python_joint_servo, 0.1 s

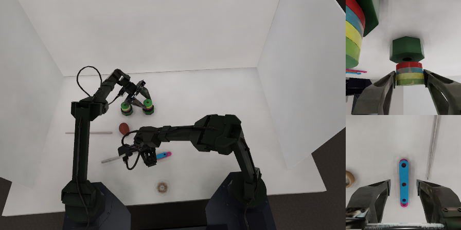R joints 62 26 14 -1 50 -41, 193 70 56, -1 0 -100, 97 24 -1, 45. L joints -9 57 -32 -42 86 -57, 475 77 60, -36 -61 -71, 86 -51 0, 44. Camera -146 -17 960, 51 -3 -86, -8 -100 -1
right.servo_j([1.077, 0.457, 0.249, -0.022, 0.880, -0.719])
right.gripper.move(0.045)
left.servo_j([-0.151, 0.995, -0.566, -0.731, 1.509, -0.998])
left.gripper.move(0.044)

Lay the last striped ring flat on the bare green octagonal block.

right.servo_j([1.078, 0.463, 0.247, -0.022, 0.877, -0.721])
left.servo_j([-0.151, 0.995, -0.566, -0.729, 1.509, -0.997])
left.gripper.move(0.032)
